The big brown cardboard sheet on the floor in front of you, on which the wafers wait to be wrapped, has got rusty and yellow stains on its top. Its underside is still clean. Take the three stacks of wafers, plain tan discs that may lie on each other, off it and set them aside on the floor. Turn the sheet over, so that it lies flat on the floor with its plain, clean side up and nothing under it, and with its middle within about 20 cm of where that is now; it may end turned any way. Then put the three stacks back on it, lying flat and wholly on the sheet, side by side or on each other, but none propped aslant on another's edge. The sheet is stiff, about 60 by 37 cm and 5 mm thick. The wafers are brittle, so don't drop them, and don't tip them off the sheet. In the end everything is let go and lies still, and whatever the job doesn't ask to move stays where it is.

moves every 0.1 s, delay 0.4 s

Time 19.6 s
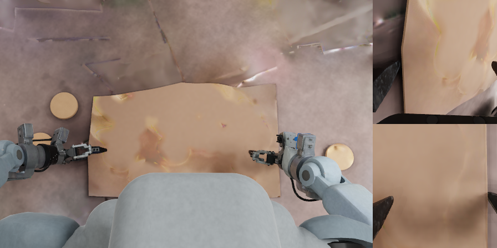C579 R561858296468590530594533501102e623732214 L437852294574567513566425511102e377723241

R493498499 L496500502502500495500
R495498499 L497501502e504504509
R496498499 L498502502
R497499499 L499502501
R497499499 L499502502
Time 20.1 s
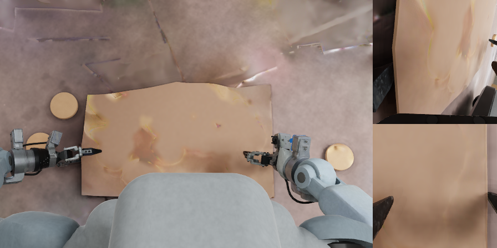C579 R557857296466589531594535501102e622732215 L436850293585551515550414509101e382730243

R497499499 L499502502
R497499499 L499501502
L499501502
L499502502
L499502502
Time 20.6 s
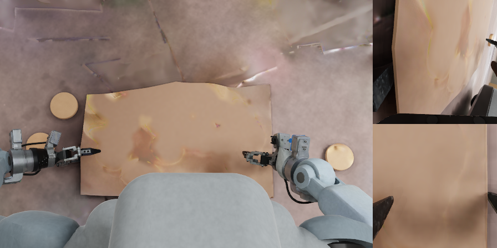C579 R556857295466589531594535501102e622732215 L436850293585551515550414509100e383731245

L499501502
L496492500502500497489
L494483499503500492489
L495474499503499489465
L497470500504499489470
L502464501504500489460
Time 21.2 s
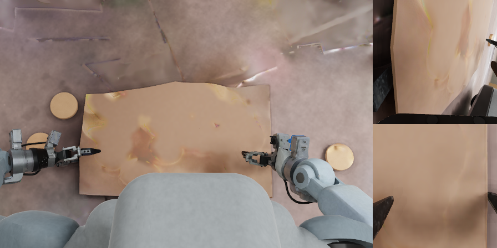C579 R555857295466589531593536501102e623732215 L435849293586549515548413508098e383731245

L503464501504500490460
L506466503504500491460
L507471503503500493465
R509494501e509491505 L504482503502500496471
R517488501e514483505 L502492502501500498483
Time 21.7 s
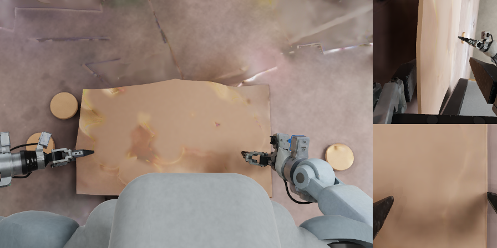C579 R555857295465589531593536501102e623731215 L435834292594530518530405503043e382730244

R529481504 L500497502501499499495
R533476503 L499499502
R530479503 L499499502
R523485503 L499499503
R511492502 L499499503
